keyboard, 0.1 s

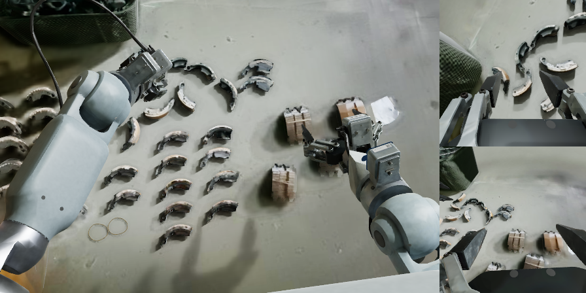R 202 975 327, -24 59 77, 96 1 29, 101. L -137 1092 473, 21 82 54, 62 31 -72, 57. Camera 1194, 0 96 27, 100 0 0

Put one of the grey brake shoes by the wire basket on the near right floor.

L> d2 f2 w2 e1 x5
